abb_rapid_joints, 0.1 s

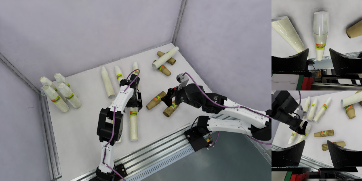R joints 42 39 41 -30 20 29, 218 -166 221, 84 29 -45, 18 -94 -28, 84. L joints -42 124 104 -67 -2 -22, 287 33 76, 4 -2 -100, -35 -94 1, 80. Camera -98 181 1002, 47 -22 -86, -43 -90 0
T_ROB_R: MoveAbsJ [41.9,39.1,41.2,-30.3,19.7,29.0], vmax, fine, tool0;
T_ROB_R: g_MoveTo 84.5;
T_ROB_L: MoveAbsJ [-42.5,124.1,103.9,-67.5,-1.6,-21.9], vmax, fine, tool0;
T_ROB_L: g_MoveTo 80.0;

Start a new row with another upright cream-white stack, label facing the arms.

T_ROB_R: g_MoveTo 84.9;
T_ROB_L: MoveAbsJ [-43.4,124.7,105.9,-71.5,-0.5,-22.4], vmax, fine, tool0;
T_ROB_L: g_MoveTo 79.8;
